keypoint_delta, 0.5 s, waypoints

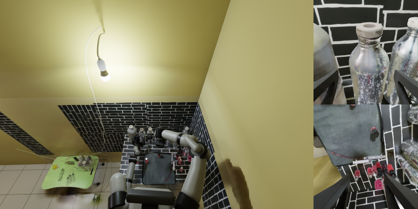R 41 980 508, 0 100 -1, 24 1 97, 46. L -148 1129 672, 18 12 97, 98 0 -19, 75. Camera 1279, 1 72 70, 100 -1 0

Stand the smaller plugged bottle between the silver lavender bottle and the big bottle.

R500500500499500496501500505 L496494463506505497497507500
